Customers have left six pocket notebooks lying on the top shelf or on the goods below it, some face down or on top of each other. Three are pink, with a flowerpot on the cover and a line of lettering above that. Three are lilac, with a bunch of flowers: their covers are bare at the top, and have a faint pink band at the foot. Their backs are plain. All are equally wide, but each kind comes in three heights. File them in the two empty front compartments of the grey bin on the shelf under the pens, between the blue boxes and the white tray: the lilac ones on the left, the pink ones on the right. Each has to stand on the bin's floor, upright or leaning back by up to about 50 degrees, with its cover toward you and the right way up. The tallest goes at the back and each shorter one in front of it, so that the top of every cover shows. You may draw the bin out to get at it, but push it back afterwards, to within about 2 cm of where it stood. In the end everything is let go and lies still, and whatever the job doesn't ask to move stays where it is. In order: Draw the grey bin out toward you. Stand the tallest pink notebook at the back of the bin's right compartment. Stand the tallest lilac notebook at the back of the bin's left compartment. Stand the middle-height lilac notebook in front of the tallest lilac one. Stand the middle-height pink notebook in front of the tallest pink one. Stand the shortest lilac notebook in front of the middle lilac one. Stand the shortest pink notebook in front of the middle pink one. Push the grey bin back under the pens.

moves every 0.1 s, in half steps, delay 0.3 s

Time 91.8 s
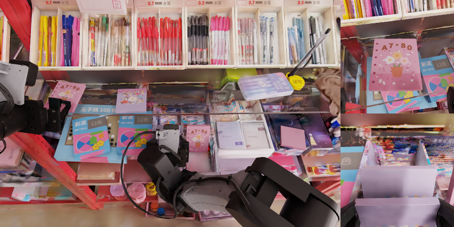C555 R500659339500541591600501500074 L433603329511561579599499487098

hold
hold
hold
R503492476 L499516512502500502500
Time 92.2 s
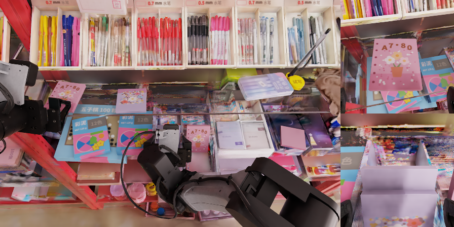C555 R500659339500541591600501500090 L433603329511561579599499487098

R506484452498502498500 L501530524
R509476436 L501534528504500502500
R514472429 L500520530508500502500
R521478437500506498500 L505504526512500503500
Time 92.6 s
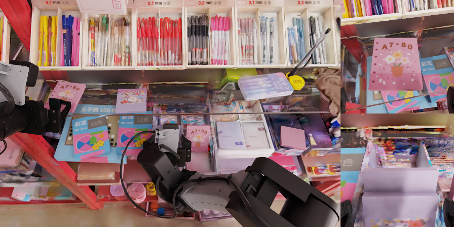C555 R499659338500542591600500500090 L432606330510562578599499488098

R527492447498508496500 L505496524512500503500
R528500457498508496500 L505494520510500501500
R527502471498508496500 L505496520508500500500
R527502481500506496500 L507502518508500500500
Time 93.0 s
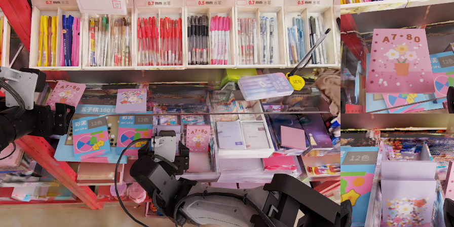C555 R497653329497541591600502502090 L432611332510562578599500488098

R525502487500506496500 L507508518506500500500
R523500487500506498500 L507504514
R521498489 L505500514506500498500
R521498489 L507500514506502498500
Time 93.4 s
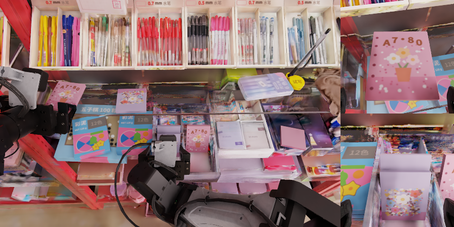C555 R498654327498542591600501502090 L432612334509561579599501488098

R516498491 L507506514
R510500495 L507502512
R504502496 L509498510
L510498508
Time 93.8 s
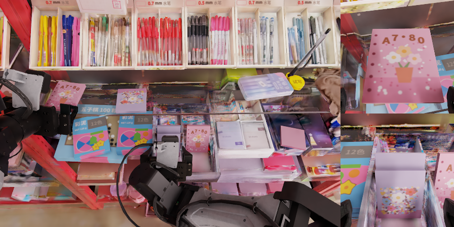C555 R500653326500542591600501500090 L432615334509561579599501488098

L510498506
L510498506
L510498506
L508498504
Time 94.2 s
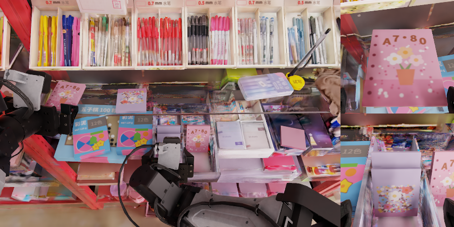C555 R500653326501542591600500499090 L432615335509560580599502488098

L506498504
L502498502
hold
hold
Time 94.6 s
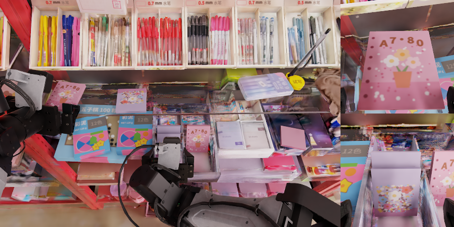C555 R500653326501542591600500499090 L433615336510559580599501487098

hold
L500498500500500500494
L500498500500500500494
L500498500500500500489
L500498500500500500489
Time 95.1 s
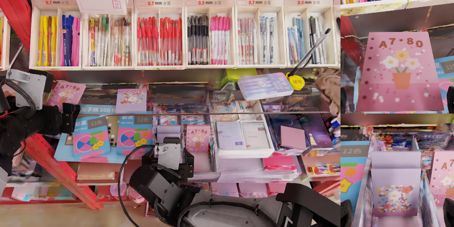C555 R500653326501542591600500499090 L433615336510559580599501487095

L502498500500500500489
L500498500500500500489
L500498500500500500489
L500498500500500500489
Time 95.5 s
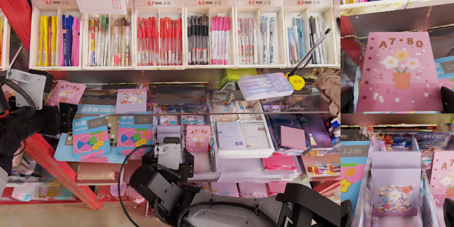C555 R500653326501542591600500499090 L433615336510559580599501487080

L500498500500498500489
L500498500500500500494
L498498500500500500494
R506470494489500511509 L499470488500500500494
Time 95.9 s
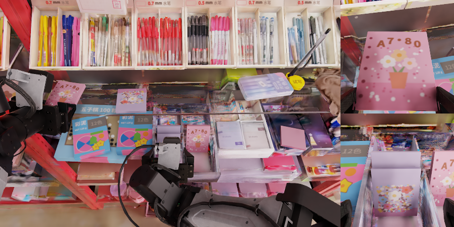C555 R500653326501542591600500499090 L433615336510559580599501487074

R515438487477500523509 L499442478498500500504
R519408481468502536505 L501416476506500506500
R517394481462504542500 L503406478513500515500
R521418475458504538500 L517442473517498517500
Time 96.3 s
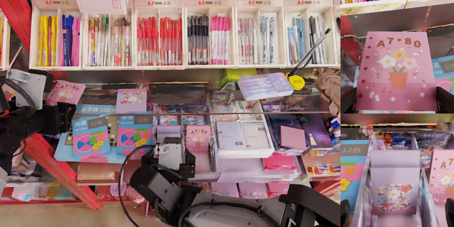C555 R501651324499545589600503499098 L433613335510560579599500487074

R526444467452500530500 L530468467523496521500
R522472467457500520500 L531482472521496519500
R520466469459498520500 L537492474525496519500
R516454469463500524500 L545492480529494521500
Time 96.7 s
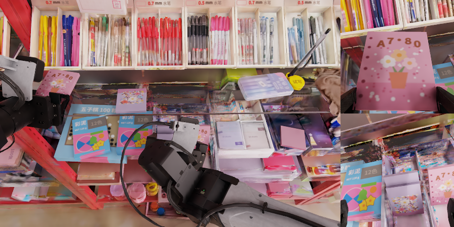C555 R504630323489554584596528495098 L436602332507554584599507487074

R515450473467500524500 L545496482529496519500
R513442473471500527500 L547490482531496518500
R513446473471500525500 L545486486533496514500
R513444475469500524500 L553492485531498514500
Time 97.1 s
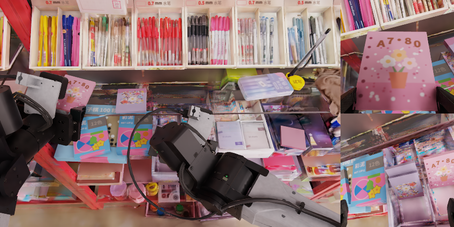C555 R506623320483565574592538489098 L449605326509548587597517481074

R509456476475500521500 L537488490526496509500
R509452482477500521500 L535484490528496509500
R511448487479502521500 L541484488530496509500
R514432493481504525500 L557494481531500512500
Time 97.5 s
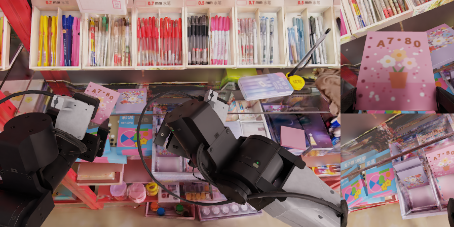C555 R509613318475569568586547483098 L461607322512539591593526476074

R508446494485504521500 L537488488528498509500
R501482490485500511500 L531484490530494509500
R497512488486498501500 L535482490532492510500
R497520490488498497500 L557490483531500512500
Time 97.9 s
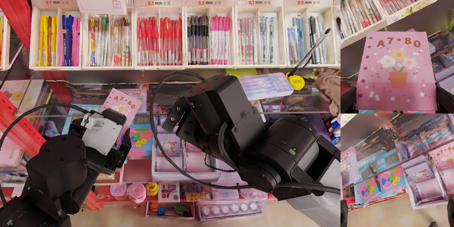C555 R512602318469570565579556477098 L473610318518532593589534471074

R496514494492498498500 L537486490528496507500
R496512498494498500500 L532488494526492507500
R496510500 L539492490528494507500
R496510500 L551498483528498507500
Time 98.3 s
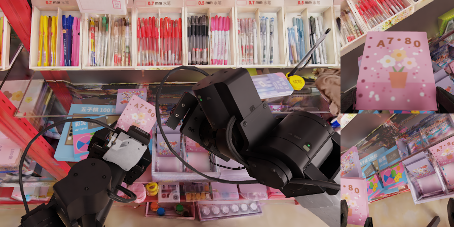C555 R512603316469572562579556475098 L481611315521523595586541470074

R494508500 L535496488522496505500
R494508500 L524490495520492501500
R496508500 L518488497518492499500
R496508500 L518492495518494499500
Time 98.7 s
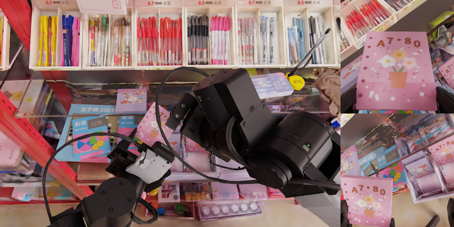C555 R512603316469572562579556475098 L493615312525517596581551470074

R498504500 L514496495514496499500
L510494497512494499500
L506492498510494497500
L504494498510496499500
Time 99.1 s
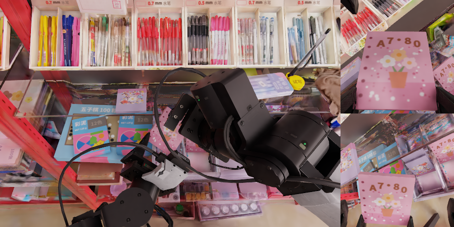C555 R511604316468573560580555475098 L498617311525512596579555473074

L502498498508496498500
L504498496508496500500
L506500496508496500500
L500498498506496500500
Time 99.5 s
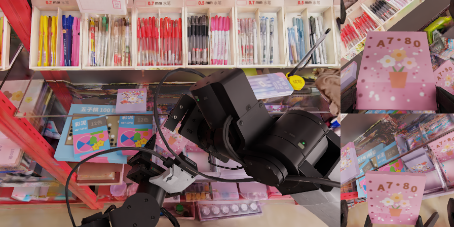C555 R511604316468574560580555475098 L501617310525509596579555475074

L494496500504496498500
L490492499504496498500
L490494499
L490494499
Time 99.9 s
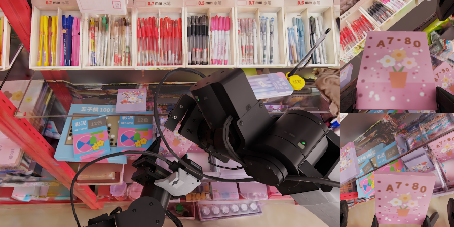C555 R511604316468574560580555475098 L503618310525508596579556475074

L490494499
L492496500
L494496500
L496496500
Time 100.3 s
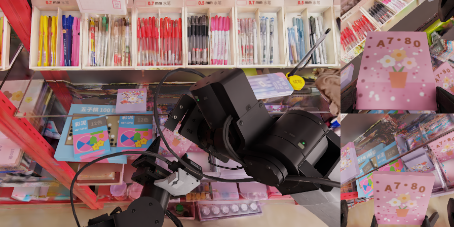C555 R511604316468574560580555475098 L502617310525507597579556476074

hold
hold
hold
hold
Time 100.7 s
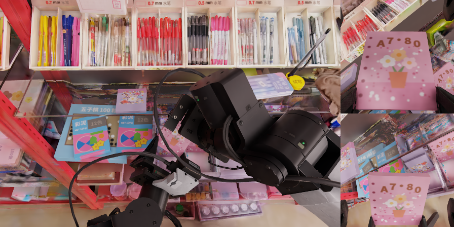C555 R511604316468574560580555475098 L501617310524506597580556477074

hold
R496504508500500504500
R491510518498502510500
R493518524497502512500
R491524526497502512500
R489518517498500510500
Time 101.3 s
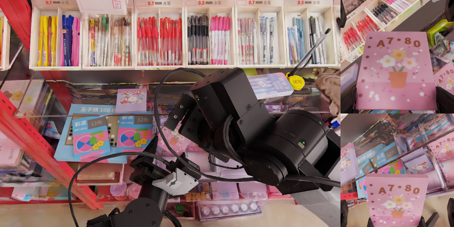C555 R511604316468574560579555474098 L501617310524506597580556477074

R485506511500498508500
R486498505502496508500
R488498503502496506500
R490498501
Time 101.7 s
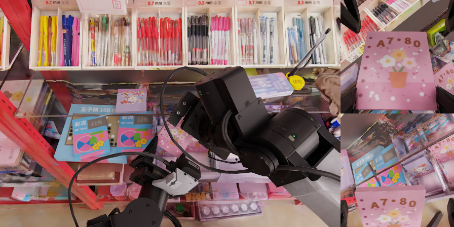C555 R512608319467574559577557470098 L501617310524506597580556477074

R488504507
R487510511
R489514513
R489514513
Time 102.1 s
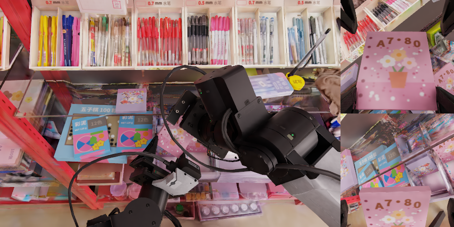C555 R511607320465573559576559471098 L501617310524506597580556477074

R491514514
R491514512
R494512510
R494506508
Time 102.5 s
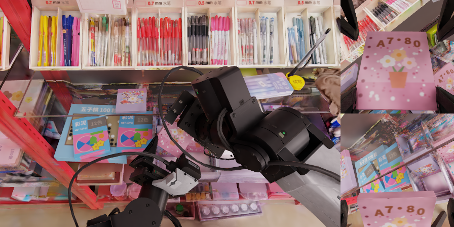C555 R510609321465573558575559471098 L501617310524506597580556477074

R496502506
R496500504
hold
hold
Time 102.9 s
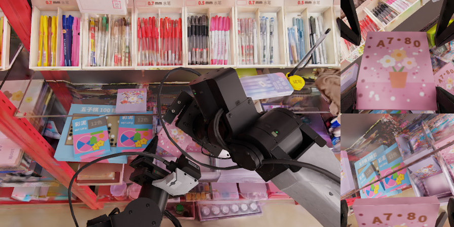C555 R509611323465573559575559471098 L501617310524506597580556477074

hold
hold
hold
hold
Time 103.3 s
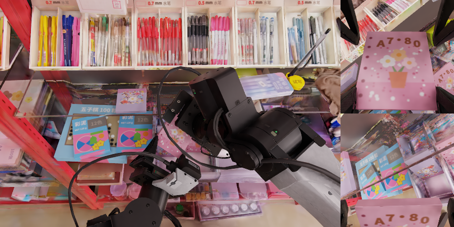C555 R509611323465573559575560471098 L501617310524506597579556477074

R500502500500500498494
R500502500500500498494
R500502500500500498489
R502500498500500500489
R502500498502500500489
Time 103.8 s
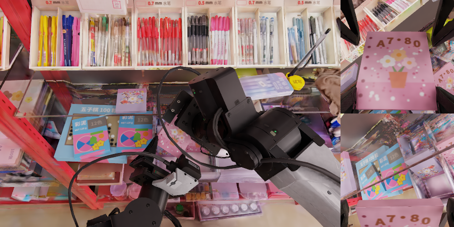C555 R509611323464573559575560471093 L501617310524506597579556477074

R502500498502500500489
R502496500502500500489
R502492500502500500489
R502492500502500500489
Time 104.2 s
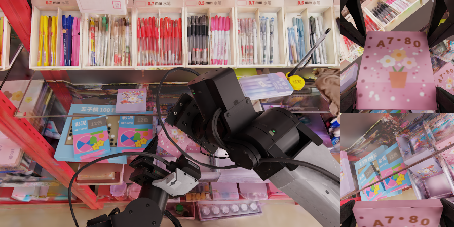C555 R509612323465573558575559471077 L501617310524506597579556477074

R500492500502500500494
R500492500502500500494
R502492500502500500494 L500500500500500498525
R502492500502502500504 L500500500500500498525
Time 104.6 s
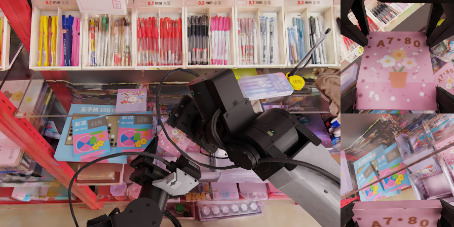C555 R509612323465573558576559471074 L501617310524506597579556477074

R502492500 L500500500500500500515
R500492500
R502492500
R500492500
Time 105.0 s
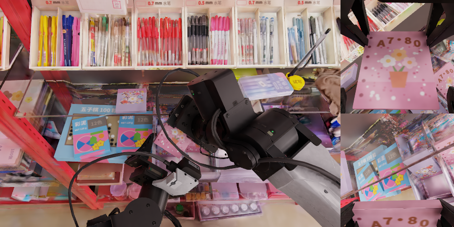C555 R509612323465573558576559471074 L501617310524506597579556477097

R500494500 L487510473496498504500
L475520449494496508500
L472520451494494510500
R526486501508500496500 L469512474490490505500
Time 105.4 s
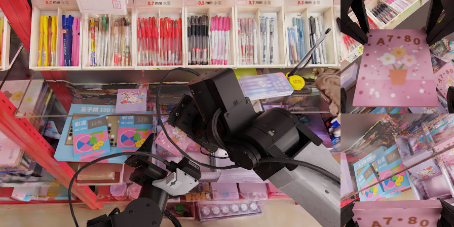C555 R509611323466573559576559472074 L501617309524506597579556477098

R554470503518500491500 L474506495486488503500
R574460504527498485500 L478492499484490497500
R558476503521498485500 L484482499488492493500
R556490505519496479500 L479486511484488491500
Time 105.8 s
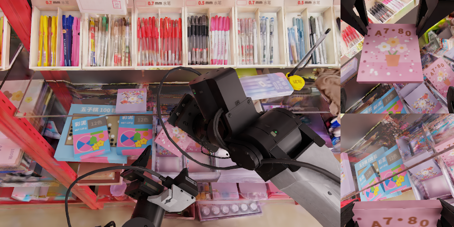C555 R511609323466571562576560473074 L499618302524510596579556474098

R558500509519496475500 L475494523478484493500
R571494514521498473500 L472492533474482491500
R565502513530498467500 L468490538469480486500
R549514514534496460500 L466494540463480484500
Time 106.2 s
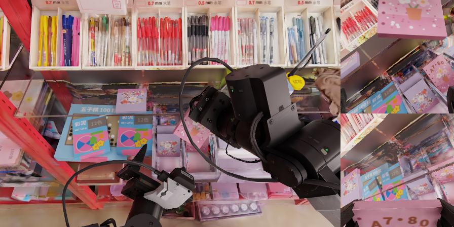C555 R522601323470563571578559480074 L498615303521516596583549474098

R517554515532496452500 L464492540461480482500
R493574520533498450500 L462490540459478480500
R483556521524500463500 L473502523469486486500
R485550521524502467500 L473504521471486489500
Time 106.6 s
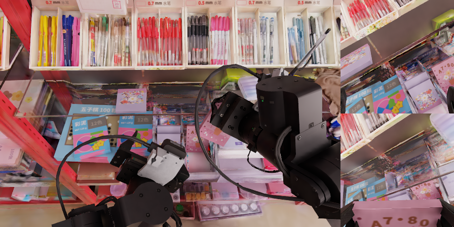C555 R533602323481556580587548487074 L493610311512528595591536479098

R485546519528504469500 L471504525471486489500
R485554515523502471500 L471494529475484489500
R481566511518500469500 L471488529477484485500
R483562513520502469500 L473490529475484485500
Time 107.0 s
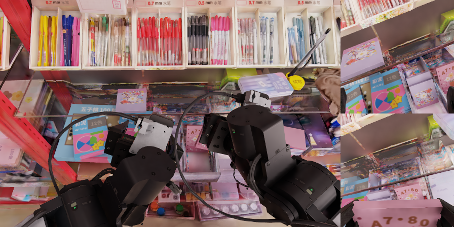C555 R529613324489551585595531494074 L489609317506541591595525483098

R479566511518500469500 L470490531475484487500
R482572509516500469500 L470490531475484487500
R488560509515500475500 L473494525475486487500
R490550507515502481500 L475496523477486489500
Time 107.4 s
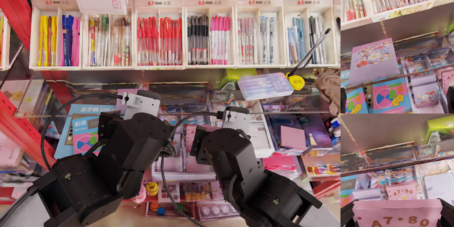C555 R526624323494547588599516498074 L485605323501549587599514491098

R492538508513502485500 L479498515480490491500
R496532508508502490500 L481500513482492495500
R502530506506502494500 L481502511484492497500
R504532504504502494500 L483498513486492497500
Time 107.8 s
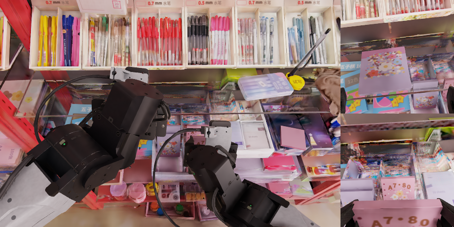C555 R523633323498543590600504500074 L482603329498557582600506498098

R504534502 L485500511486492497500
R504536502 L486500509488494497500
R504536500 L484498509490494499500
R504536500498500496500 L484498509490494499500
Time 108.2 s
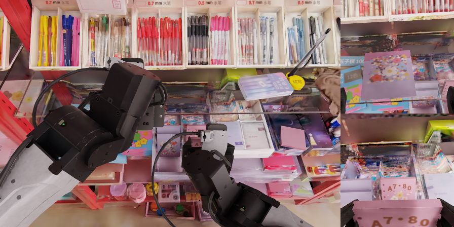C555 R523635324500541591600503499074 L480603332497562578600503502098

R504534500 L486498507492494500500
R504528500 L490498503494496502500
R502526498 L490500498494498502500
R502524498498498494500 L490498498
